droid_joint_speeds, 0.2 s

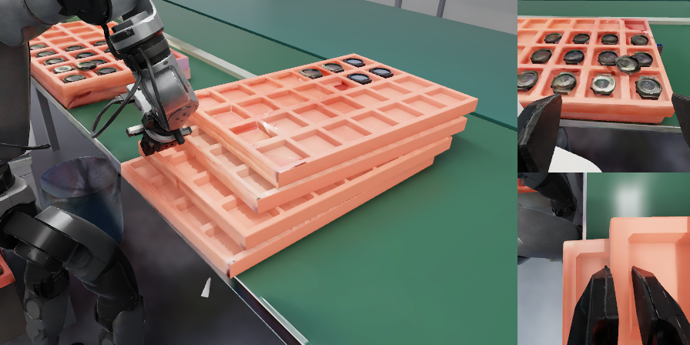R joints -23 -106 93 5 46 -54 28, 109 -264 56, 23 59 -77, 94 -35 0, 14. L joints 81 48 32 -50 -50 -20 -6, 164 216 164, 93 -24 -27, -25 -97 -1, 80. Camera -396 -799 460, 72 44 -53, 53 -85 1

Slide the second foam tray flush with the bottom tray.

[0.08, 0.00, 0.07, 0.03, -0.15, -0.15, -0.16, 1.00, 0.00, 0.00, 0.00, 0.00, 0.00, 0.00, 0.00, 0.00]
